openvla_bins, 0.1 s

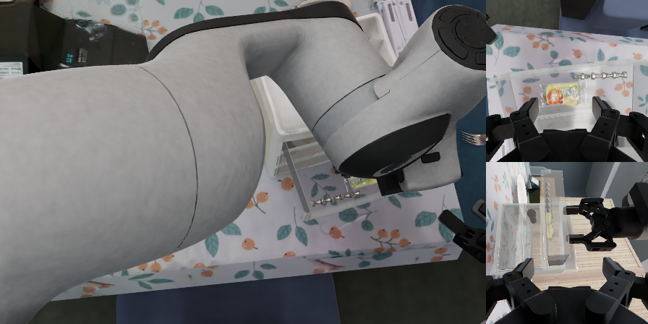R 327 75 708, -76 -65 9, 11 -25 -96, 85. L 191 5 706, 0 34 94, -98 19 -7, 66. Camera 858, 0 -34 -94

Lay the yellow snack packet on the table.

128 128 128 128 128 128 255 128 128 128 128 128 128 199
